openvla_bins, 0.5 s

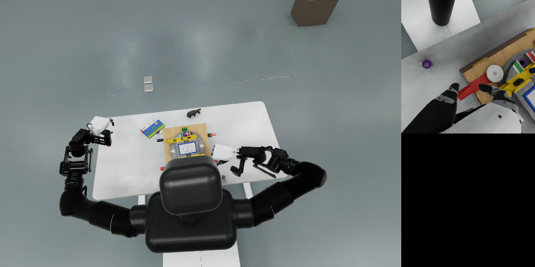R 73 159 1104, -32 57 76, -90 -42 -7, 30, tips -3 141 199, -2 174 211, -20 118 166, -41 123 160, -62 131 156. L -486 -26 1142, 24 20 95, 12 -98 18, 31, tips 13 118 202, 14 169 216, 27 115 170, 49 119 164, 70 124 158. Camera 1151, -1 -49 -87

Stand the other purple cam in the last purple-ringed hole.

161 166 139 134 123 89 100 128 128 128 128 128 128 128 128 128 128 128 128 128 128 128 128 128 128 128 128 128 80 128 128 128 128 128 128 128 128 128 128 128 128 128 128 128
